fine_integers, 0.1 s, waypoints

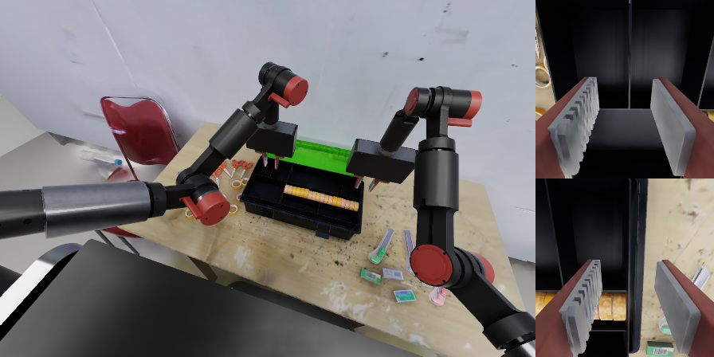R 556 -131 143, 10 0 -99, -1 -100 0, 32. L 561 159 143, 5 1 -100, -1 -100 -1, 30. Base. Head 18 52. Camera 106 18 660, 59 20 -78, 30 -95 -1
55644,-13109,14294,31337,-184,1639,3223,56112,15884,14283,-31324,138,-755,3048,0,0,0,3138,9067

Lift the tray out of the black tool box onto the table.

55557,-13198,13714,31337,-184,1639,3106,56356,15758,13799,-31324,138,-755,3062,-35,1,0,3126,9023
